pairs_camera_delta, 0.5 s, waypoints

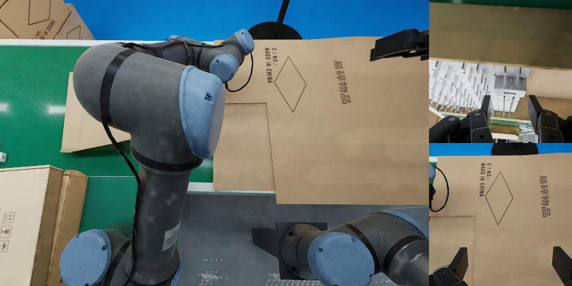R 338 -163 410, 0 -16 99, 100 -1 -1, 87. L -131 -240 882, -74 25 62, 13 96 -23, 42. Camera 768, 0 -33 -94

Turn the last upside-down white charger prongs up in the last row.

L: position x=-1 y=+10 z=+14 rotation rx=+0.0 ry=-0.4 rz=+0.0 grip=-1
